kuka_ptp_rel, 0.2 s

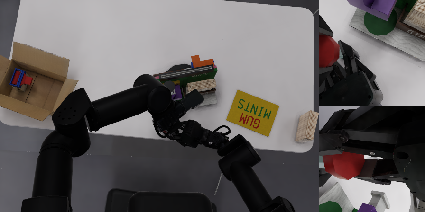R joints -14 -19 44 -62 -4 -12 41, 365 18 51, 18 86 -48, 98 -20 1, 28. L joints -59 14 -83 -72 106 71 48, 365 19 104, 1 0 -100, -71 -70 -1, 48. Camera 130 17 1420, 22 3 -97, 14 -99 0

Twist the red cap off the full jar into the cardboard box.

R: PTP_REL {A1 4.79, A2 -0.45, A3 -1.82, A4 -5.83, A5 -0.01, A6 3.71, A7 -7.32}
R: GRIP(0.0)
L: PTP_REL {A1 4.07, A2 1.75, A3 3.86, A4 -0.44, A5 10.69, A6 -7.92, A7 13.81}
L: GRIP(3.7)
